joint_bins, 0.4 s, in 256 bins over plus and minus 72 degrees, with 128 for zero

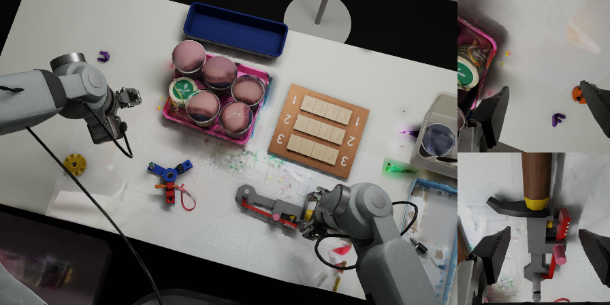R joints -58 66 -4 94 132 34 71, 327 -85 65, 2 26 -97, -100 7 0, 67. L joints -21 -33 102 -89 29 -6 31, 443 368 133, 25 1 -97, -52 84 -13, 67. Camera 142 42 1317, 22 6 -97, 26 -97 0

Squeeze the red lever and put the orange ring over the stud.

127 129 129 128 126 127 129 171 144 111 120 167 97 134 136 172
